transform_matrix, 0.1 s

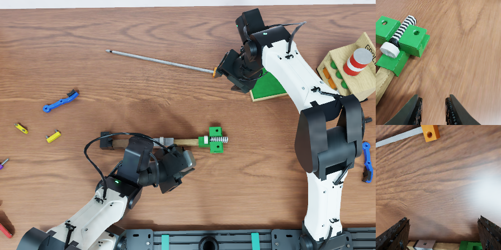R 435 -46 101, 8 41 -91, -46 -80 -40, 58. L 200 60 67, 28 -75 -59, -93 -37 2, 18. Camera 22 31 905, 33 3 -94, 0 -100 -4
right matrix: 0.886 -0.457 0.079 0.435 -0.447 -0.796 0.407 -0.046 -0.124 -0.396 -0.910 0.101; gripper: 0.058
left matrix: 0.231 -0.931 0.284 0.200 -0.545 -0.366 -0.755 0.060 0.806 0.019 -0.591 0.067; gripper: 0.018

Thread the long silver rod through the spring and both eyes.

right matrix: 0.535 -0.836 0.121 0.474 -0.793 -0.447 0.415 -0.050 -0.293 -0.318 -0.902 0.111; gripper: 0.059
left matrix: 0.230 -0.931 0.283 0.200 -0.545 -0.364 -0.755 0.060 0.806 0.019 -0.591 0.067
